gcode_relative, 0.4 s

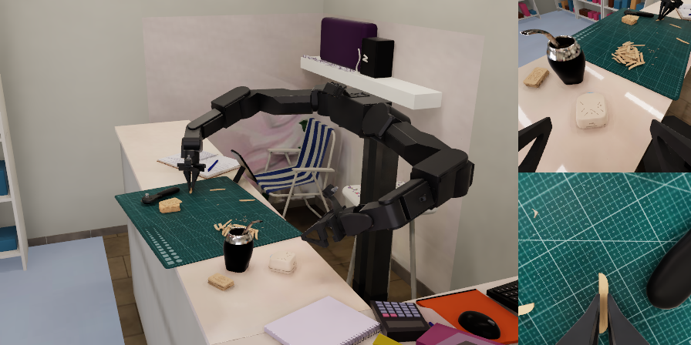R 577 -192 16, 15 35 -93, 93 -36 1, 7. L 397 493 126, 58 -69 -43, -77 -64 0, 99. Camera 982 1689 772, -32 -88 -34, -94 34 0

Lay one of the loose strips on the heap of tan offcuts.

T1 G91 G1 X0.1 Y-0.8 Z22.0 A-0.1 B-0.1 C0.2 S1.7
T2 G91 G1 X0.0 Y0.0 Z0.0 A0.0 B0.0 C0.0 S100.0
